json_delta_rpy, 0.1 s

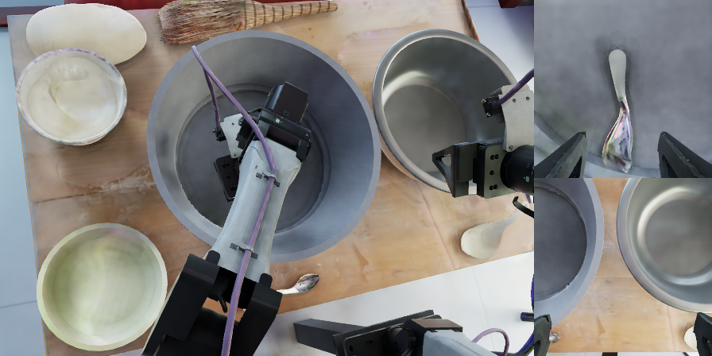R 277 -271 305, 46 0 -89, 2 -100 1, 90. L 336 1 74, 2 -1 -100, 15 -99 1, 46. Camera 177 180 854, 19 -27 -94, -20 -95 23

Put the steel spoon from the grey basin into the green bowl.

{"left": {"position": {"x": -0.6, "y": 0.2, "z": 0.3}}}
